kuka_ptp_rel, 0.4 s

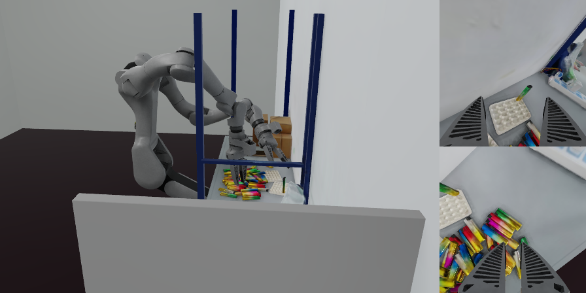R joints 41 -37 -148 -116 -161 9 -46, 457 -177 78, 7 0 -100, -66 -75 -5, 30. L joints 56 13 14 -91 -19 66 -37, 645 -39 109, 42 -73 -54, -65 -65 38, 119. Camera 527 -1767 824, -9 93 -34, 99 10 0

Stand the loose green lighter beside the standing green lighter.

R: PTP_REL {A1 -5.02, A2 4.87, A3 -1.53, A4 18.79, A5 3.94, A6 -28.66, A7 -6.04}
R: GRIP(29.3)
L: PTP_REL {A1 -0.07, A2 0.24, A3 0.07, A4 0.06, A5 -0.72, A6 -0.06, A7 0.39}
